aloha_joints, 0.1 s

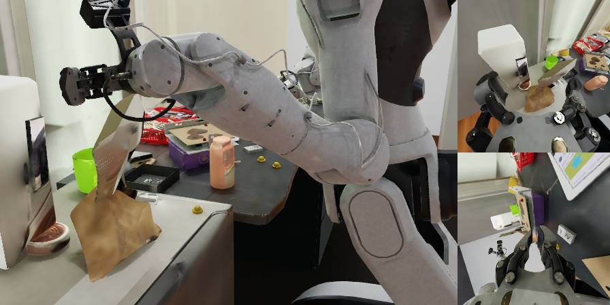R joints 19 -19 -75 -102 72 -37 5, 362 -270 97, 64 64 -43, -34 -26 -90, 9. L joints 93 -73 -148 -118 12 -50 -76, 361 445 356, 89 -39 -25, -40 -92 -1, 120. Camera -169 1136 543, 36 -86 -35, -92 -39 -1
[1.615, -1.282, -2.579, -2.058, 0.218, -0.875, -1.322, 1.00, 0.333, -0.329, -1.305, -1.788, 1.265, -0.650, 0.086, 0.08]

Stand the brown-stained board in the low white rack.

[1.615, -1.282, -2.579, -2.058, 0.218, -0.875, -1.322, 1.00, 0.115, -0.438, -1.162, -1.715, 1.251, -0.788, 0.027, 0.07]
